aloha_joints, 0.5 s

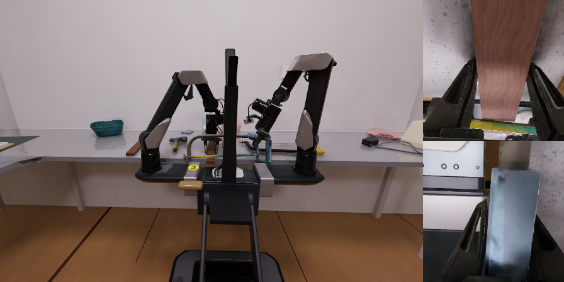R joints 54 85 -23 5 10 -34, 93 -134 89, -1 43 -90, 100 0 -1, 25. L joints -54 122 -63 30 2 -55, 178 74 17, -8 0 -100, 1 -100 0, 42. Camera -787 40 389, 95 3 -31, 4 -100 0
[-0.945, 2.125, -1.105, 0.532, 0.038, -0.969, 0.47, 0.938, 1.479, -0.408, 0.079, 0.169, -0.599, 0.28]

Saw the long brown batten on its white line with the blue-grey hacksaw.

[-0.945, 2.129, -1.108, 0.525, 0.038, -0.969, 0.00, 1.154, 1.711, -0.616, 0.028, 0.085, -0.414, 0.00]
